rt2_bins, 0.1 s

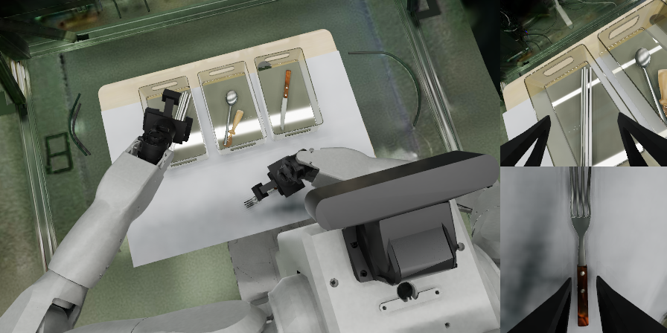R 277 27 29, -5 19 -98, 96 27 1, 30. L 526 276 146, 62 -19 -76, -47 -87 -17, 79. Camera 144 148 1124, 19 -5 -98, -26 -97 0

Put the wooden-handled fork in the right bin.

0 125 129 125 129 130 132 168 128 128 128 128 128 128 29
